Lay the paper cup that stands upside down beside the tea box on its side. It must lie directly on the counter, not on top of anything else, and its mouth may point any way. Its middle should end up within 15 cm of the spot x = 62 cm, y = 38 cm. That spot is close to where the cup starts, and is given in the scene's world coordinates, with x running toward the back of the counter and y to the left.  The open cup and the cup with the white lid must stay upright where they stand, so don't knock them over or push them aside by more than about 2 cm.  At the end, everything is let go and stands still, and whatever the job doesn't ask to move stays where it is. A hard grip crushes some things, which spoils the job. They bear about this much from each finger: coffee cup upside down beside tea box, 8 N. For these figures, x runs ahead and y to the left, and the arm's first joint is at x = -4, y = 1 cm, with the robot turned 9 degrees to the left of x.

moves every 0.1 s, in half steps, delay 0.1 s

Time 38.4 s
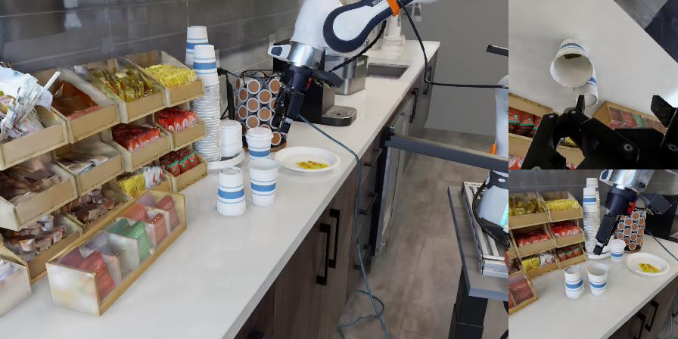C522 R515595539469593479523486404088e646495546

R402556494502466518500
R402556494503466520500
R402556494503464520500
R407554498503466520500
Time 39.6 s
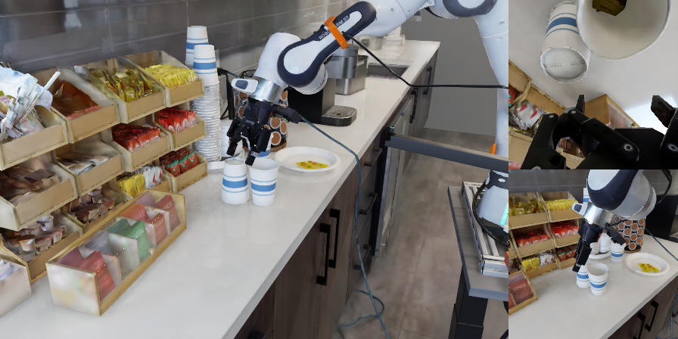C522 R489615539464589471558498418088e620511551

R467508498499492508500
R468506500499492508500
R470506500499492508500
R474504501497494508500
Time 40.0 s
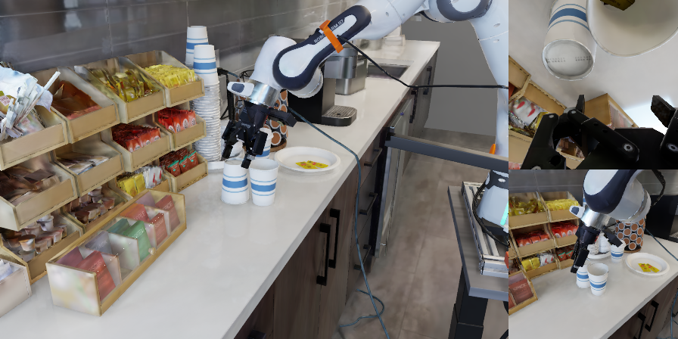C522 R487617539463588471560499420088e618513552

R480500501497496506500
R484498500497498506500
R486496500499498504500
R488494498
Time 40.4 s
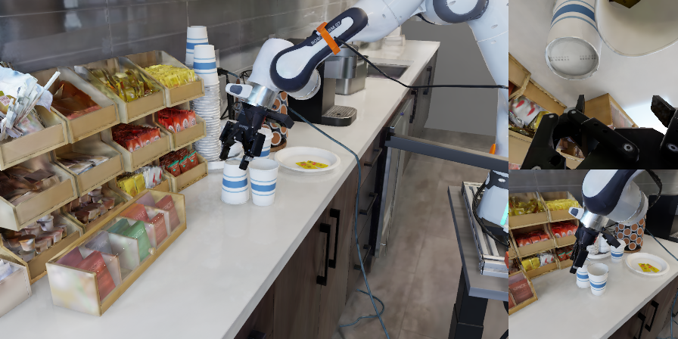C522 R485618539463588470562499421088e616514553

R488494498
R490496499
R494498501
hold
